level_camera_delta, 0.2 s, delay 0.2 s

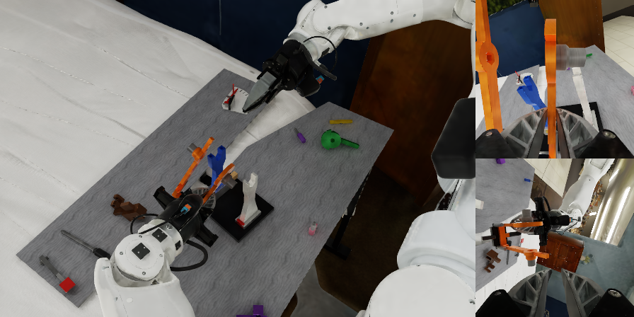R 17 558 587, -64 26 -72, 5 -92 -38, 18. L -62 706 471, 45 38 80, 75 33 -58, 8. Camera 1038, 0 78 63, 100 0 0

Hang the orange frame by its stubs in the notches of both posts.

R500500500500500500501 L520541519493515459492
